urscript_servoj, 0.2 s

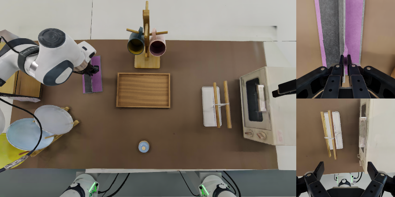R joints 1 0 -7 -90 -1 82 0, 520 -452 356, -16 -1 -99, -7 -100 3, 87. L joints 29 44 -58 -88 47 107 -40, 678 329 79, -1 13 -99, 10 -99 -13, 9. Camera 467 0 757, 11 1 -99, 0 -100 -1
servoj([0.0184, -0.0041, -0.1203, -1.5672, -0.0174, 1.4372, -0.0056]) # right
rq_move(1) # right
servoj([0.5026, 0.7758, -1.0194, -1.5344, 0.8153, 1.8625, -0.6940]) # left
rq_move(230) # left

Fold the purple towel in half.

servoj([0.5086, 0.7718, -1.0250, -1.5395, 0.8144, 1.8583, -0.6932]) # left
rq_move(255) # left
